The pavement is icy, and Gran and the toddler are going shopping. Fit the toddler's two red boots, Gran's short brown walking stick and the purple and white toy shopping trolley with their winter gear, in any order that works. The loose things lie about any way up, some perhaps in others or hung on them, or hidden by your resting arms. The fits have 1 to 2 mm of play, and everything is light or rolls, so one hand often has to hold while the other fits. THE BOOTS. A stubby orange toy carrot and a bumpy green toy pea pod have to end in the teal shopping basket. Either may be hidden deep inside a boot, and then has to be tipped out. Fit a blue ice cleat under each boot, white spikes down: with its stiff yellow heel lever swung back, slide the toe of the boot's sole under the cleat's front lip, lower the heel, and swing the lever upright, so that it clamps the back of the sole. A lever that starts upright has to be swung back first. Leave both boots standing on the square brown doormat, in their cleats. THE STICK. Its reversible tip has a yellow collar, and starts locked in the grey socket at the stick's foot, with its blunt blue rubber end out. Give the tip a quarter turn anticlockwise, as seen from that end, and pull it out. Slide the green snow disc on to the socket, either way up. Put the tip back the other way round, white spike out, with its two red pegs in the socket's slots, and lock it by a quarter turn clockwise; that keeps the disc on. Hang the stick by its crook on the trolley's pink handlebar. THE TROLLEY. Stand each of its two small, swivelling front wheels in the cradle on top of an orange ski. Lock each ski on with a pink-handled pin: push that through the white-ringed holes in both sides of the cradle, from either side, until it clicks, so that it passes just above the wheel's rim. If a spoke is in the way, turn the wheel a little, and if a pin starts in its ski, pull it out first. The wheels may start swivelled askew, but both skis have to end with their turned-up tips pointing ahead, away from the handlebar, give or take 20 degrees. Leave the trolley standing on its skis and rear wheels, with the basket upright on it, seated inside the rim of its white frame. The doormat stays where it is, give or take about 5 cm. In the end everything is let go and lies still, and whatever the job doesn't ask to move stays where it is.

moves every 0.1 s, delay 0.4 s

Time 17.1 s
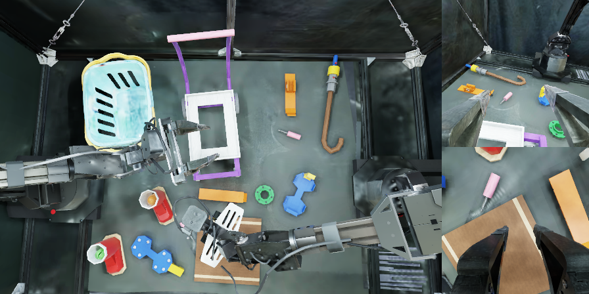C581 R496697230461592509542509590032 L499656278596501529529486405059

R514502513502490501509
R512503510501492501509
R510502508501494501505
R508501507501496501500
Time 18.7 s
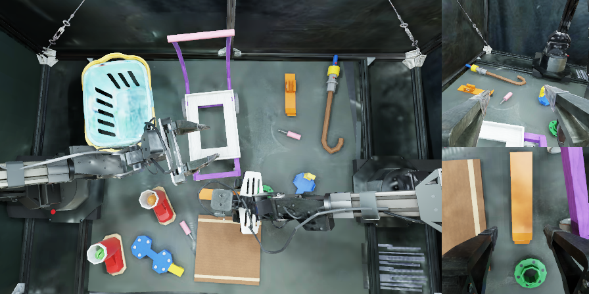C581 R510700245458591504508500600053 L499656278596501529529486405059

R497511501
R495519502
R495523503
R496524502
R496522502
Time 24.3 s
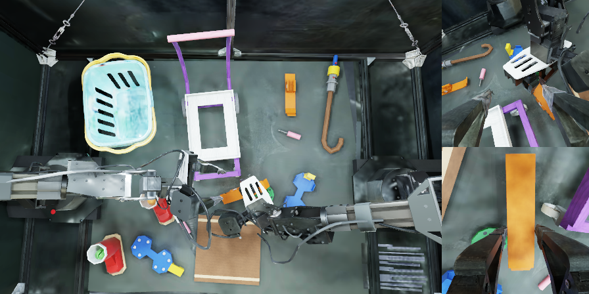C581 R521703251478593530453463580031 L504662251589545500483534407055

R508481507515485493490 L491487472508516507500
R507480508516486492490 L490486472508517506500
R506479508516486493490 L488486473508517506500
R506478507517486492490 L493488482504510503500
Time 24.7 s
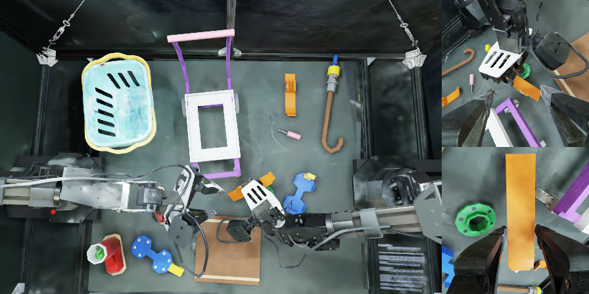C581 R525699254481589542436456563031 L501661242582556489460542418050

R505477507517486492490 L498490491501504500500
R504477507517487493490 L501491498
R503476507517487493490 L502491500
R501476507518487493490 L502490500
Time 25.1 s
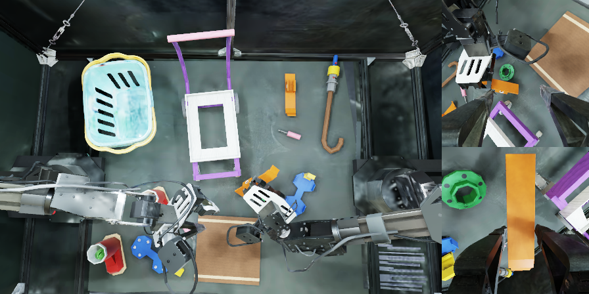C581 R528694258482581555422454543031 L497659233573565480442545432050

R500476505518487493490 L502490500
R499477504518488493490 L501493500
R497477503518488493490 L501496500
R495478502518488492490 L501497500
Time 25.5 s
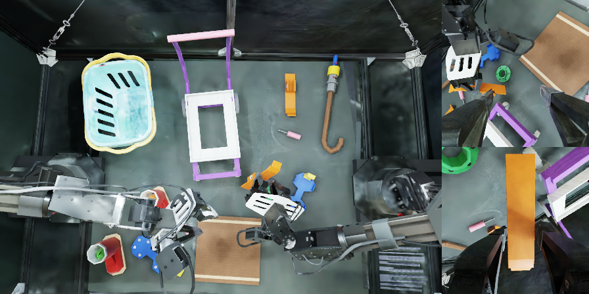C581 R530687261480571568413456521031 L497659232573565480441545433050

R494480500518487492490
R493482498519487492490
R492484496519487492490
R490486495519488491490
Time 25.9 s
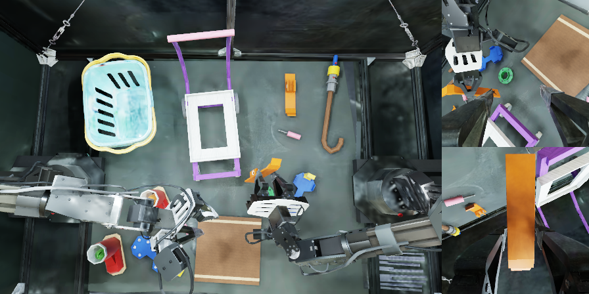C581 R529680263476558578407462500031 L497657232574564479442546433050

R488487493519488491490
R486489491520487492490
R485491489519487492490
R485494487519487491490
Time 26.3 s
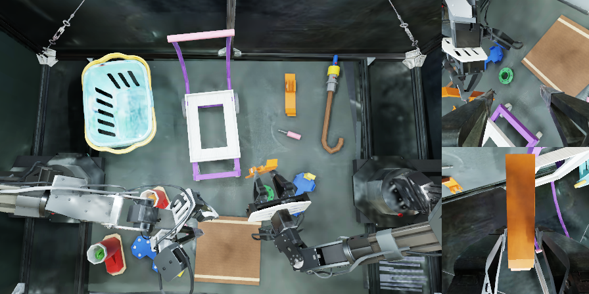C581 R527675263470546584406472482031 L498657232574564479442546433050

R484495485519487491490
R483498482519486491490
R483500481519486491490
R483501479519486491490
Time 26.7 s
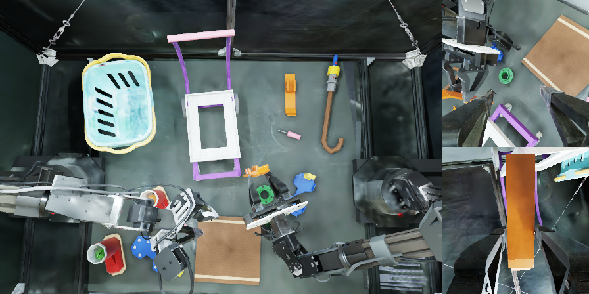C581 R522672260460530587408488462031 L498657232574564479442546433050

R483502477519486491490
R483504475519486492490
R483504474519486492490
R485505474519487492490
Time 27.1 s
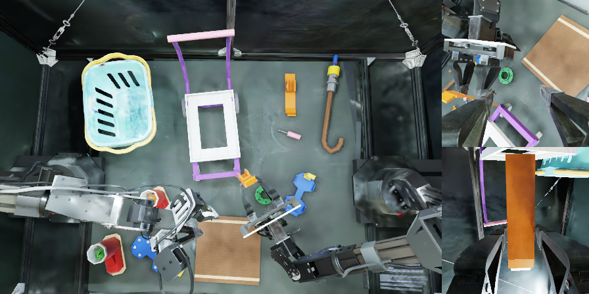C581 R516672255449518584415507447031 L498657232574564479442546433050

R488504476517488494490
R490503479514490495490
R493503482511492496490
R495503485510493497490
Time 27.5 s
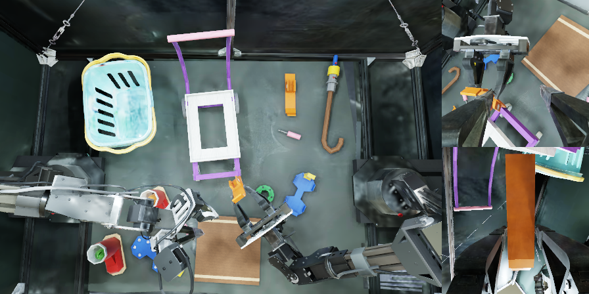C581 R511674248438507578426527438031 L497657232574564479442546433050

R496502486509494497490
R497502488508495497490
R497502488507496498490
R498502488507496498490
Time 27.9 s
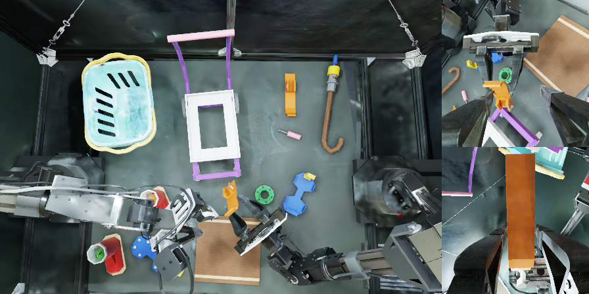C581 R508675243431502572434537435031 L497657232574564479442546433050

R498502488507496498490
R498501490506496498490
R499500492505497499490
R500499494504498499490
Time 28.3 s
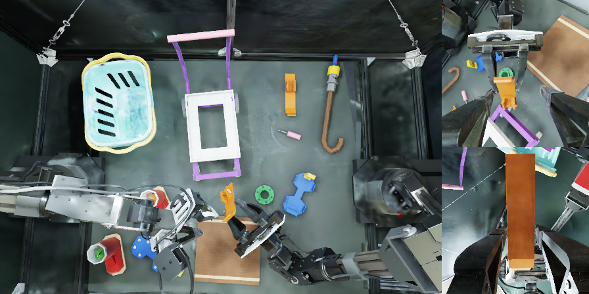C581 R507676241428499569437542435031 L498657232574564479442546433050

R500501495503499499490
R501501495503499499490
R501500495503499499490
R501500496
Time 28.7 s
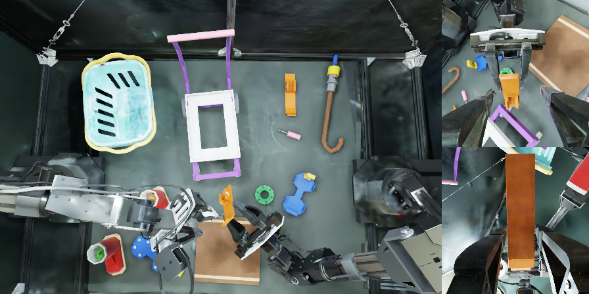C581 R506676240426498567439544434031 L498657232574564479442546433050

R500499498
hold
hold
hold
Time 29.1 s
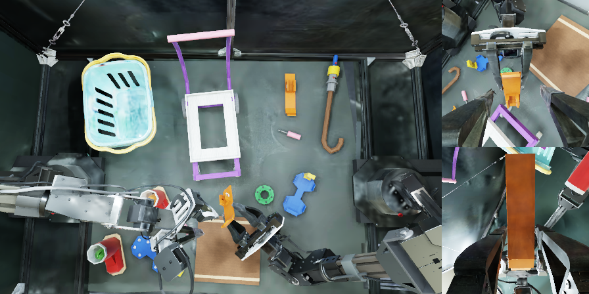C581 R506676239426498567440546435031 L498657232574564479442546433050

L508507499
L514512499500501499500
L516515498
L515514499
L511509500
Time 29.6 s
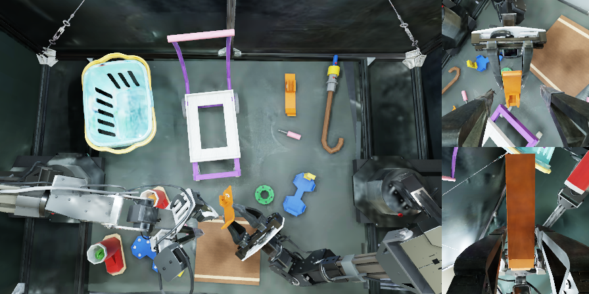C581 R506676239425497567440547435031 L498657232574564479442546433050

L509507500
L508507500
L508508500
L508507499
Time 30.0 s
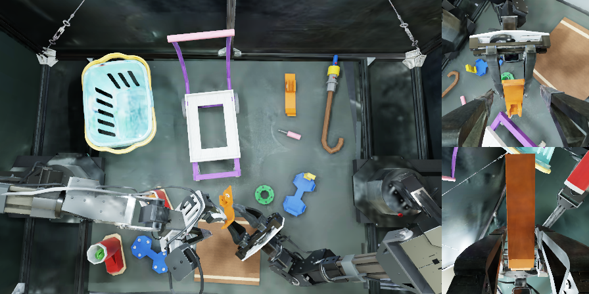C581 R506676239425497567440547435031 L503661231575563478442546433050

L508507499
L508507498
L506505499
L503505499
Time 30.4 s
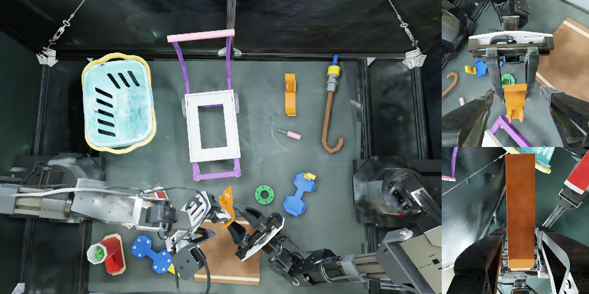C581 R506676239425497567440547435031 L505663231575563479442546433050

L502502499
L501503498
L501502499
L501502498
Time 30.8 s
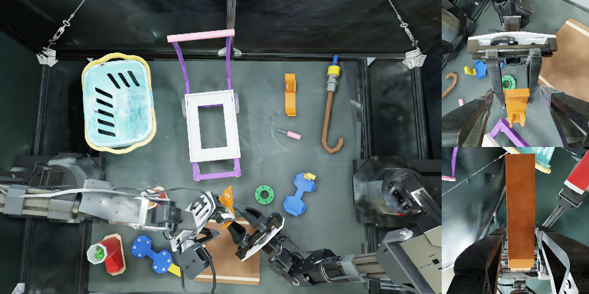C581 R506676239425497567440547435031 L507664231575563479442546433050

hold
hold
hold
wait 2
L500501500499500500460
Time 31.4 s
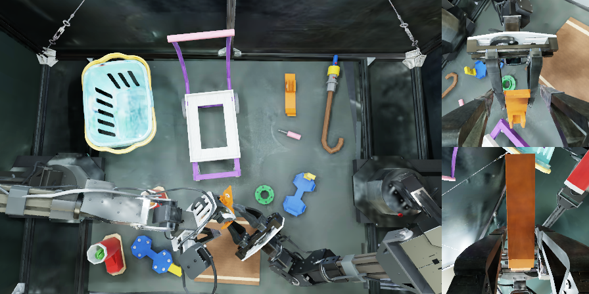C581 R506676239425497567440547435031 L507665231575563479442546433050

L499500500499500500460
L499500500499500500464
L499501500500500500476
L499501500500500500476
L499501500500500500476
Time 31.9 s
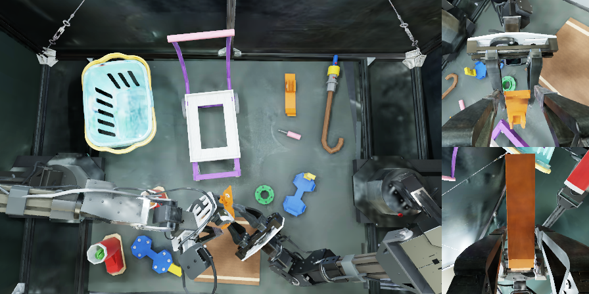C581 R506676239425497566440547435031 L507664230575563478442546433025

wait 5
R500500500500500500516
R500500501500500500516
R500500500500500500513
hold
hold
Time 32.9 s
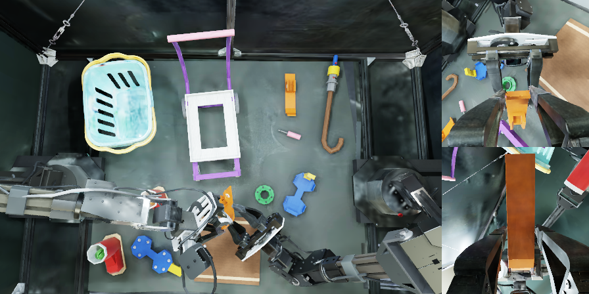C581 R506676239425497567440547435032 L507664230575562478442546433024

hold
hold
R511500491
R523501481
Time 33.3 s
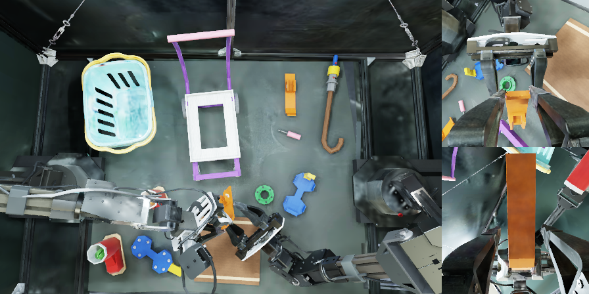C581 R506676239425497567440547435046 L507665230575562478442546433025

R527499476
R533494482501501501500
R537488496502504501500
R538484501502505501500
R537483508503506500500 L499499497500501503490
R537483513503506500500 L499498494501503506490
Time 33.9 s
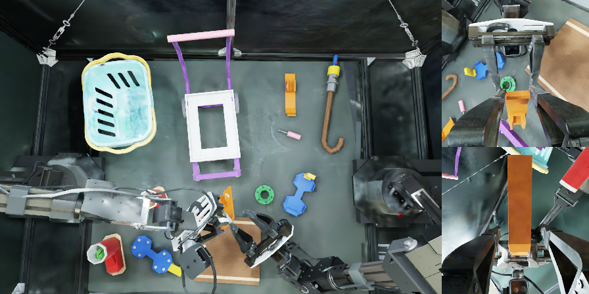C581 R515677233426497567441549436046 L507665230575562478442546433025

R537483518504507500500 L500496491502504508490
R526487513503505500500 L502496492501503506490
R525490515498506502500 L507505489502504509490
R528492521494508505500 L513511486504506512490
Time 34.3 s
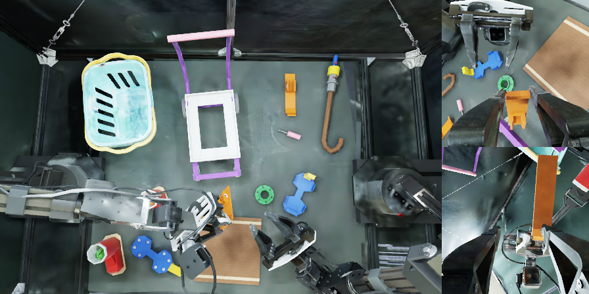C581 R528673235431494572436551443046 L506665230572565478439544434025

R527492522493508506500 L513512484504506512490
R523496521490509508500 L514515483505506514490
R520500520487509510500 L515518482507505517490
R516503520485510511500 L514521483509505519490
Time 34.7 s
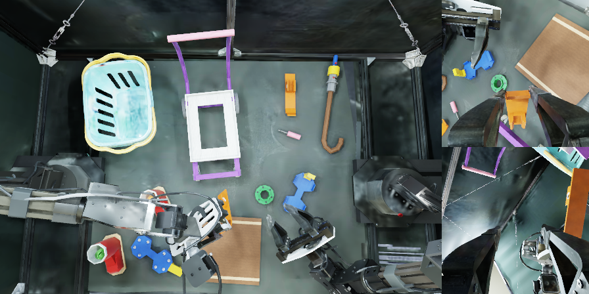C581 R537669241437493578430549448046 L507666226563574476431539439025

R513505519484510512500 L513522484510505519490
R510507518484510512500 L510522488511503519490
R508507517484510513500 L509522491512502518490
R507508515484510513500 L506520493513501518490
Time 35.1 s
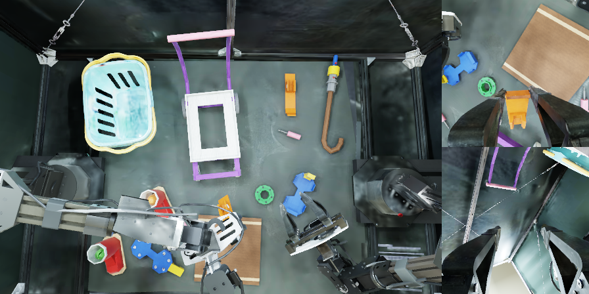C581 R544669248446498584420533449046 L511672220545587479420528446025

R505509513484510514500 L504519494513500517490
R504508510484510514500 L501518496514499517490
R503507509484510515500 L500517497515498516490
R504508509484510515500 L498514498516497515490
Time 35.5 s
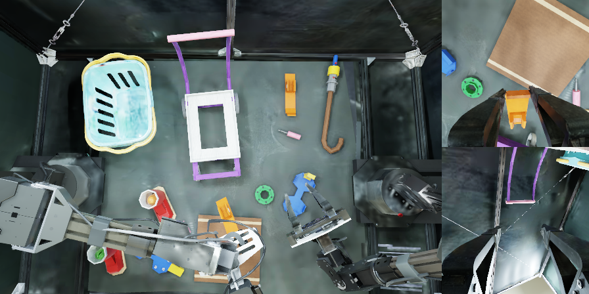C581 R547671253456507589411511455046 L513680217522597491414515452025

R503508508485510515500 L496513500516496514490
R503508507485511516500 L492512500517495513490
R503508507485512516500 L490510500517494513490
R503507506486512516496 L494505500511496508490
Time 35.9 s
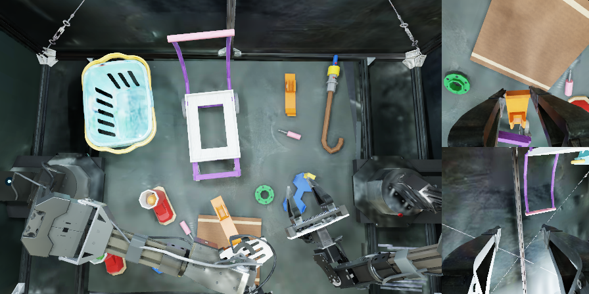C581 R549675257464516592407487466046 L513687216501600509412505452025

R503507505486512516500 L498500501505498503490
R502507504486512516500 L502496501
R502507504486512517500 L502495502
R502507504487513517500 L502496502
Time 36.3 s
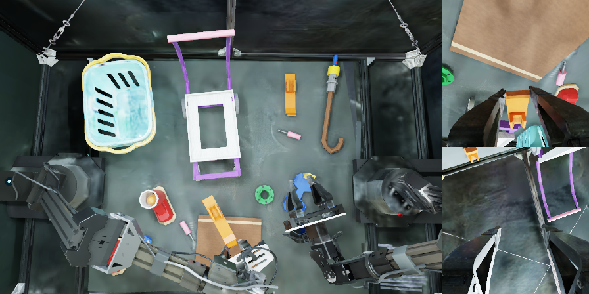C581 R551678259473525593408466482045 L509692215484595527415501448025

R502507503487513517500 L502496502
R501507502487513517500 L501497501
R500507501488513517500 L501498501
R500506500488514517500
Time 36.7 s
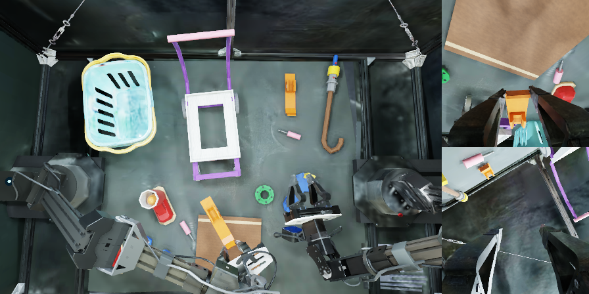C581 R553681261480534592415448501042 L509692215484595528415501448025

R500506501488514517500
R499506500488514517500
R499506499489515517500
R499506498489515517500
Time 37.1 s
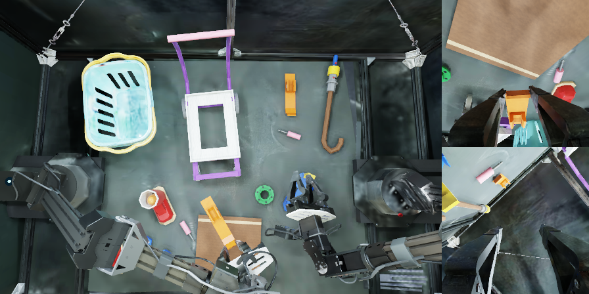C581 R554683262488543589428434521042 L509691215485595528415501448025

R498505498489515517500
R497504498489515517500
R496504497490516517500
R496504497490516517500
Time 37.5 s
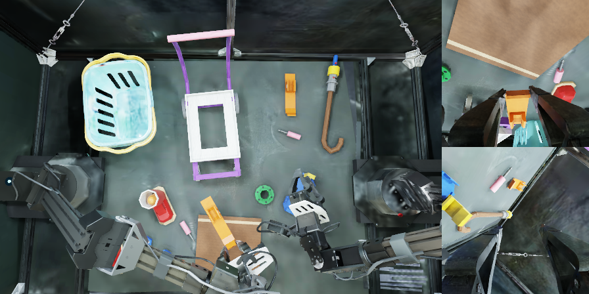C581 R555686262494551586446426540042 L509691215485595528415501448025

R496504497490516517500
R496503496490516517500
R495503496491517517500
R494502495491517517500
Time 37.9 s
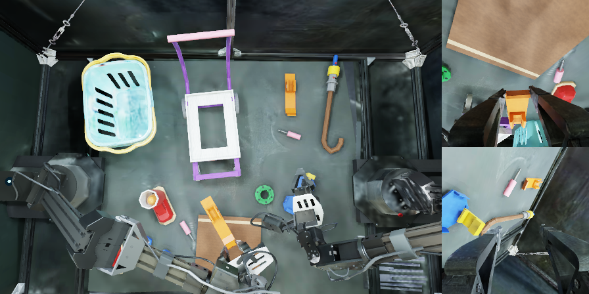C581 R555688262499559580468423556042 L509691215485595528415502448025

R494502496491517517500
R494499497493512512500
R494498498496506507500
R494497498498502505500
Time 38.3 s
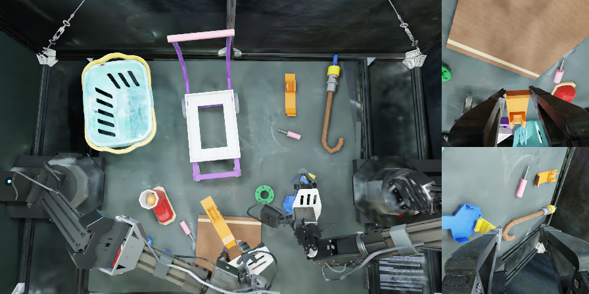C581 R556690261503567574494426567042 L509691215485595528415502448025

R494497498499501504500
R495497498499501504500
R495497499499502504500
R496498499
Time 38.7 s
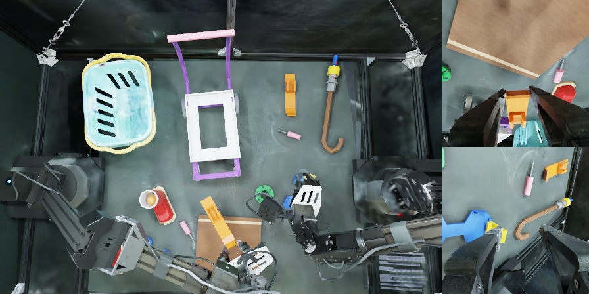C581 R555691261504570571506429570042 L509691215485595528415502448025

R497498499
R498499499
hold
hold
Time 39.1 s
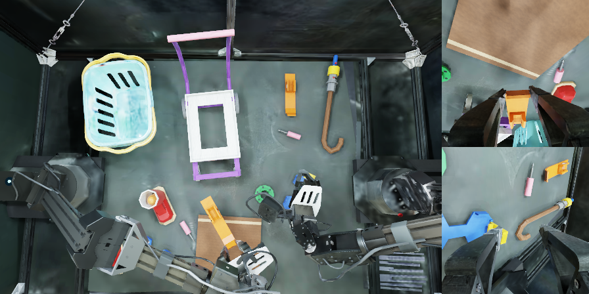C581 R555690260503571571508429570042 L509691215485595528415502448025

hold
hold
R499501499497506504500
R499503498495511509500
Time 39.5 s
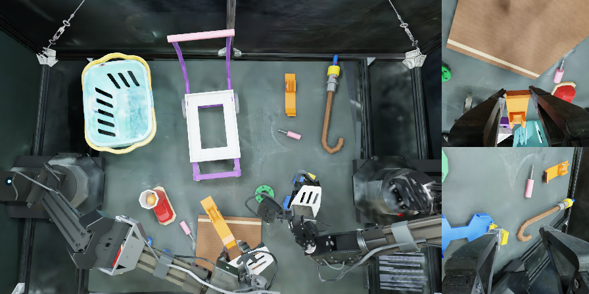C581 R554690260503571570509430570042 L509691215485595528415502448025

R498504497493515512500
R497504496492516513500
R496503496492517512500
R496503496492517512500
R495502495492517512500
R495502495493517512500
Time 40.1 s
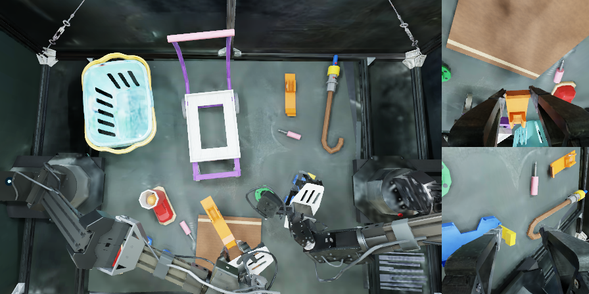C581 R553691259504576565530437572042 L509691215485595528415502448025

R495501495493517512500
R494502495493517512500
R494501496492517512500
R493500496492517511500
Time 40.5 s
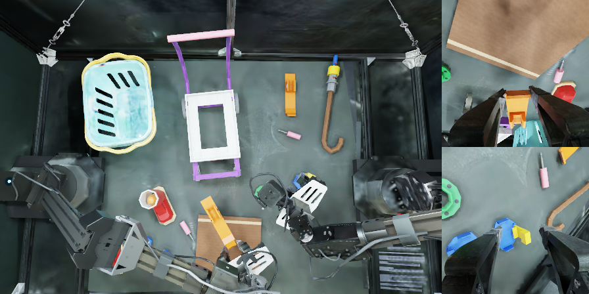C581 R552692258505582557555449567042 L509691215485595528415502448025

R492499495493517511500
R492500495493518511500
R491499495493518511500
R491498496492518511500
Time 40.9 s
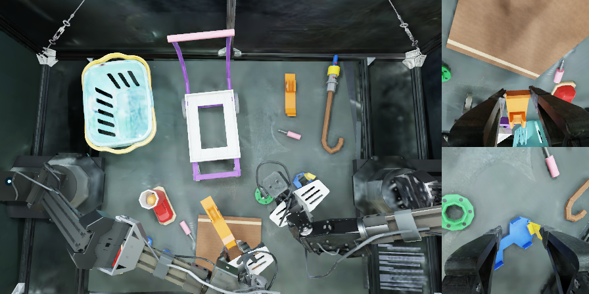C581 R551692257505586551573462558042 L509691215485595528415502448025

R491497497492518511500
R491497496493517511500
R490497496493517510500
R489496495492518510500
